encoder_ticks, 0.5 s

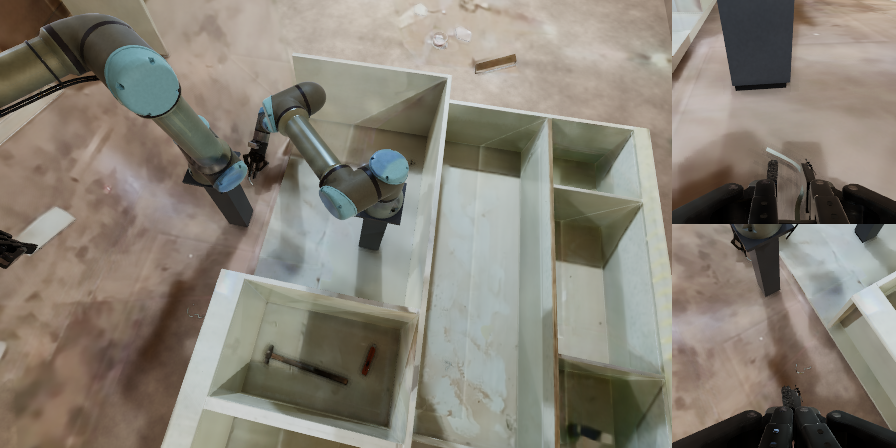R joints 55 -82 78 -71 -92 -4, 465 -477 790, -23 13 -97, 50 87 0, 0. L joints 313 7 47 -105 -51 37, -218 -319 27, 80 -13 -58, -15 -99 1, 21. Camera 574 270 1586, -37 -8 -93, -21 98 0
2675,1119,2931,1238,1001,2001,0,5612,2132,2587,857,1472,2472,21

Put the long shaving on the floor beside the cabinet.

2675,1119,2931,1238,1001,2001,0,5615,2148,2576,850,1488,2489,0
